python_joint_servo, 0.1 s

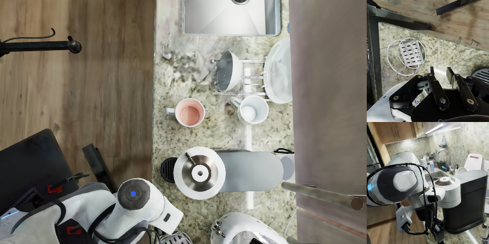R joints 5 8 -20 -146 -37 152 34, 430 -154 132, -3 -30 -95, 28 91 -30, 32. Camera 566 -32 1132, 6 10 -99, 88 -48 1
arm.servo_j([0.082, 0.133, -0.347, -2.548, -0.649, 2.652, 0.595])
arm.gripper.move(0.032)

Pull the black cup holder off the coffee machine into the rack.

arm.servo_j([0.239, 0.129, -0.330, -2.584, -1.021, 2.563, 0.879])
